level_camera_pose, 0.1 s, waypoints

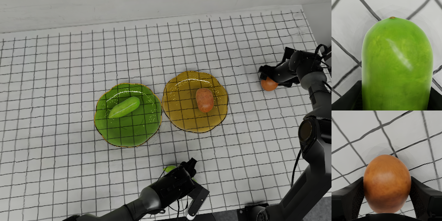R 414 747 381, 5 97 23, -95 -3 32, 63. L 59 756 13, 11 99 6, -59 11 -80, 43. Camera 776, 0 95 32, 100 0 0
R603687345505597523405497532063 L515689253511599506441511420043

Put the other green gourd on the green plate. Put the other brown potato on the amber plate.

R603681345505597523405498531057 L515685254511599506441511420038
